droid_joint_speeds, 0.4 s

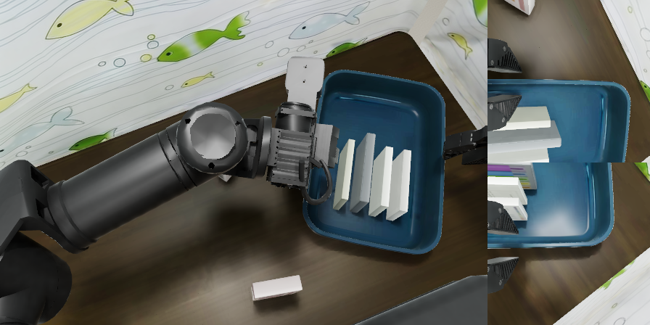R joints -66 -115 83 -138 -153 22 -51, 266 -393 113, 20 6 -98, -54 -83 -16, 31. L joints -73 15 -82 -101 141 36 74, 358 -151 113, 18 -29 -94, -54 -83 15, 30. Camera 159 55 766, 33 -13 -94, -36 -93 0

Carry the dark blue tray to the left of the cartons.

[0.10, 0.17, 0.22, 0.00, 0.25, -0.26, 0.12, 0.72, 0.13, -0.01, -0.09, 0.05, -0.23, -0.03, -0.14, 0.72]
